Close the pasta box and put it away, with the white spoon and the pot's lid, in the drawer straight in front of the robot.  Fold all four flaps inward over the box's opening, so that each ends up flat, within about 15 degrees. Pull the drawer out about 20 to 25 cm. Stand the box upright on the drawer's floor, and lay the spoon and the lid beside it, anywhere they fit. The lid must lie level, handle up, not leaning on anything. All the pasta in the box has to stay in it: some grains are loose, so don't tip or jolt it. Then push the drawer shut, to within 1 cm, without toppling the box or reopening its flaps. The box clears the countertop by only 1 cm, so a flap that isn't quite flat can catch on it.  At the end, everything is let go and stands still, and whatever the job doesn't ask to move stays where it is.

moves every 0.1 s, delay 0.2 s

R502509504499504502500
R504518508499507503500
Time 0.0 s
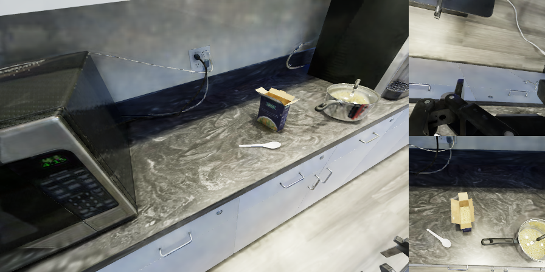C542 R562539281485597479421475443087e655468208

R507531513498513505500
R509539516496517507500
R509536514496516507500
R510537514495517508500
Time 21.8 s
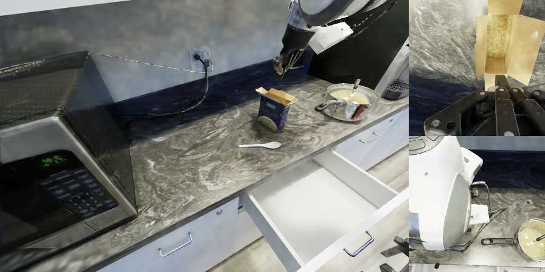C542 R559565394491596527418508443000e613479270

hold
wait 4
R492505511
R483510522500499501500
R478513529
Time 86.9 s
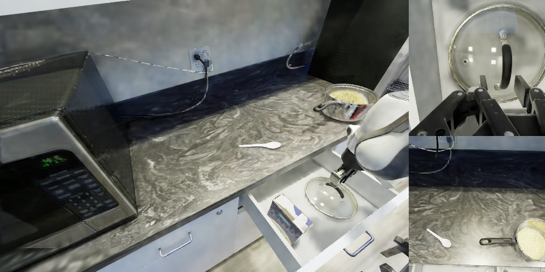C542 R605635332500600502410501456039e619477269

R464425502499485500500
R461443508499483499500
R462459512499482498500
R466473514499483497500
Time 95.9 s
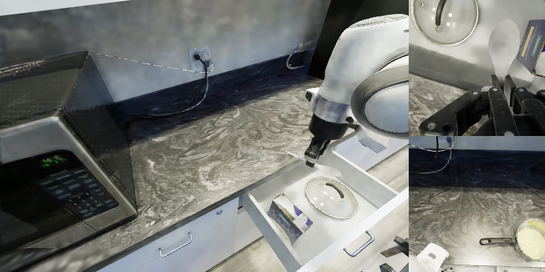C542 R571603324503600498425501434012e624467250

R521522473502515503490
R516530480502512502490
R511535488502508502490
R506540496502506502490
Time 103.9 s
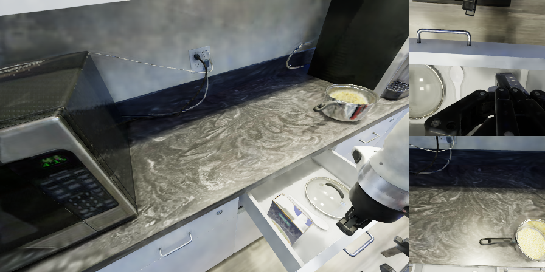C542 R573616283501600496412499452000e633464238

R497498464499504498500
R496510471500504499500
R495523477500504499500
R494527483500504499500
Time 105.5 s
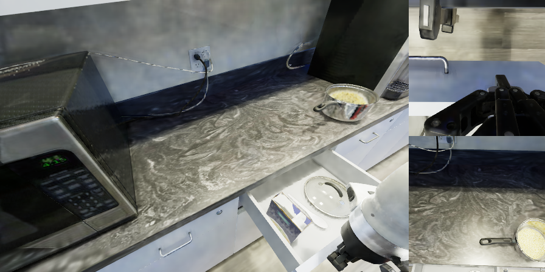C542 R569632274500600498410499456000e615469245

R472508554510501504500
R473508551509501503500
R472509553509501504500
R472510553510501503500
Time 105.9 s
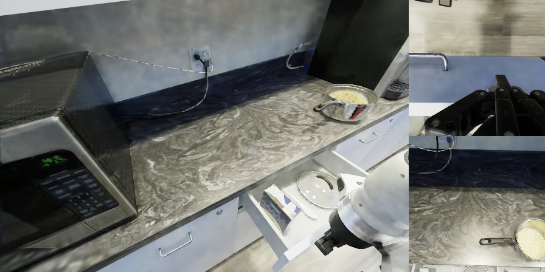C542 R564632285496600505410499456000e611471248

R475510548509501503500
R474510550510500503500
R473510552510500503500
R476510547509500503500
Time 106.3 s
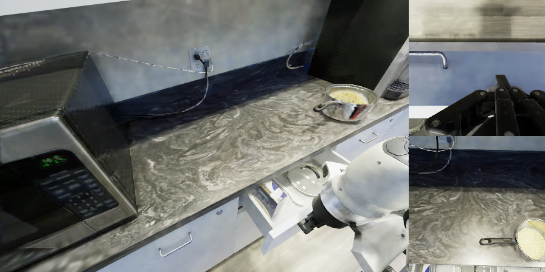C542 R559633295492599512410498456000e606474251

R474510550509500503500
R474510553510500503500
R476510549509500503500
R476510549509499503500
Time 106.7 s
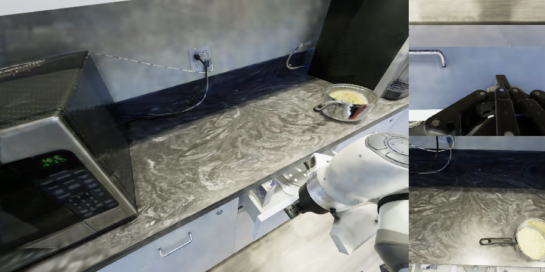C542 R553633306489598519410498457000e600477254

R477510546509499502500
R482510539507499501500
R483509536506499501500
R485509532505499501500
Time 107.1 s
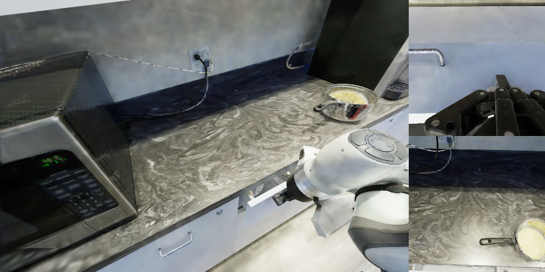C542 R548634317485595526410497457000e595482257

R487508528504499500500
R489507526504499500500
R490507524503498500500
R491506523
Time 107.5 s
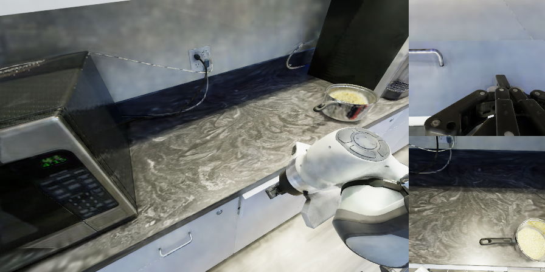C542 R545635322484595528409498458000e593484258

R493506520
R493506519
R493507519
R492507519
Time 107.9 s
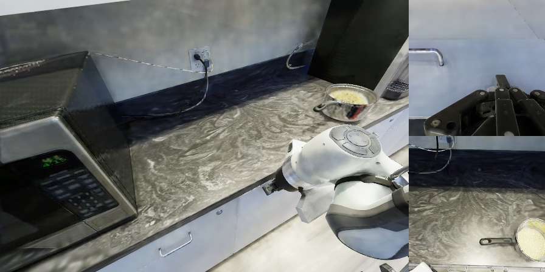C542 R543635325484594529410498457000e592485259

R493507517
R494507515
R495507512
R495506512
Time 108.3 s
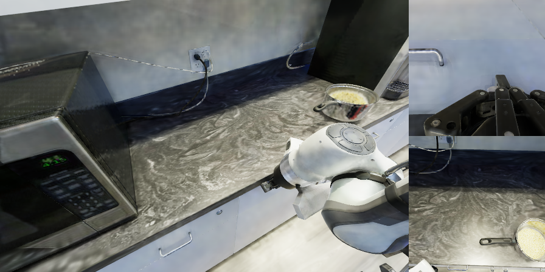C542 R542635327483594530410497457000e592486261

R495505511
R495504511
R495503511
R495503511
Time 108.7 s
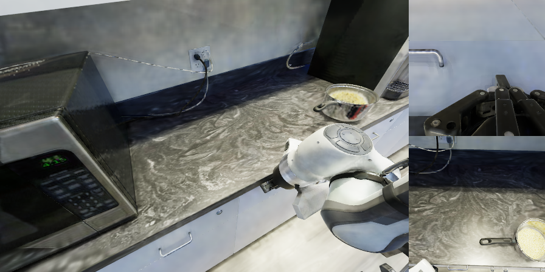C542 R543636327484594529410498456000e592487261

R495502511
R501500498499500499500
R508498485498500498500
R514486472494500496540
R520474460490500494540
R519454457488500493540
R518438459487499493540
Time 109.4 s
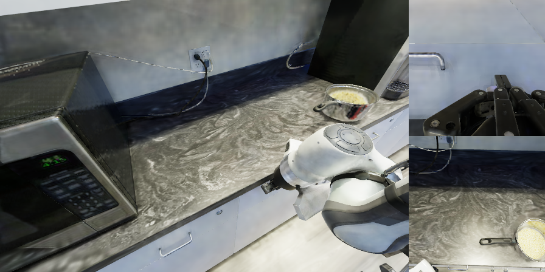C542 R544636324486596526410499457012e595484259

R516447469490499496540
R515464478494499498540
R514484484497499498540
R512498487498499498538
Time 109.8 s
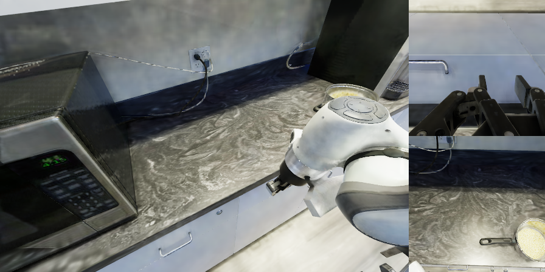C542 R546622318491598518410499457045e605475254

R509503489498499498529
R507503491498499498519
R506502493499499498510
R506502493
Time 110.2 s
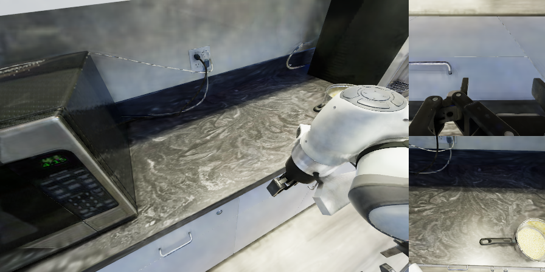C542 R548620316491598516410499457082e609473252

R506502493
R506502493
R506502494
R506501494
R505501494
R504500495
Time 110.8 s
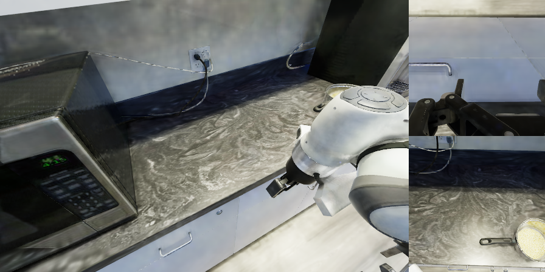C542 R548620315491598516410499457087e609473252

R504500495
R504500495
R504500495
R504500495
R503499496
R502498497
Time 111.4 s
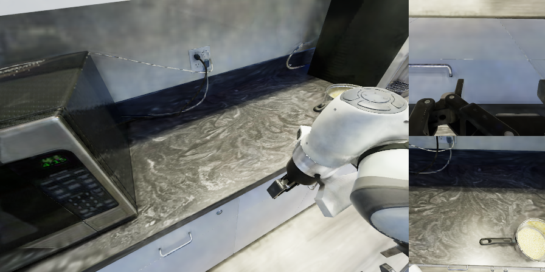C542 R549620315492598516410499456087e609473252

R501498498
R500498499
R500498499
R500498499
R500498499
R500498499
R500498499
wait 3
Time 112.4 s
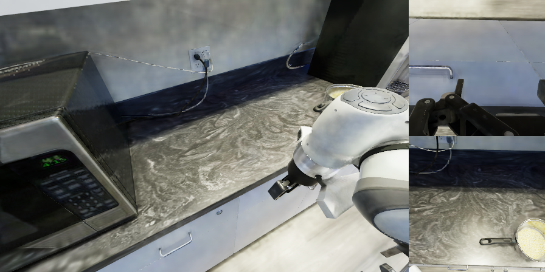C542 R549620314492598516410500456087e610472252

hold
hold
hold
hold
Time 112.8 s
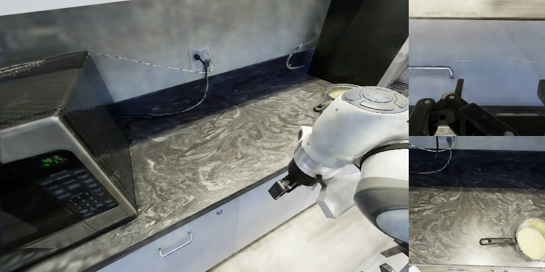C542 R549620314492598515410500456087e610472252

hold
hold
hold
hold
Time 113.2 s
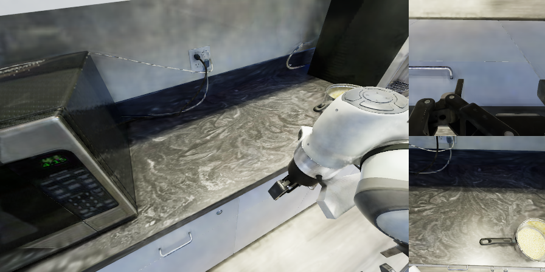C542 R549620314492598515410500456087e610472252

done
